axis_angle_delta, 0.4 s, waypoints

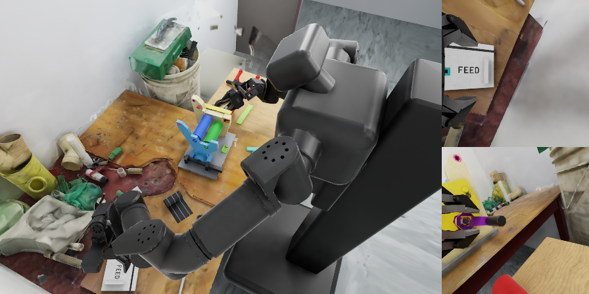R 394 -232 92, 57 73 -38, -52 -4 -85, 30. L 397 531 84, -17 48 -86, 89 44 7, 85. Camera -1 540 1028, 25 -52 -82, -90 -44 0

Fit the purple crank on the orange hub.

right position: -0.2 1.0 0.0; rotation: -0.08 0.92 -0.39 0.9; gripper: 0.0
left position: 0.0 0.0 0.0; rotation: -0.84 0.24 -0.48 0.1; gripper: 8.4
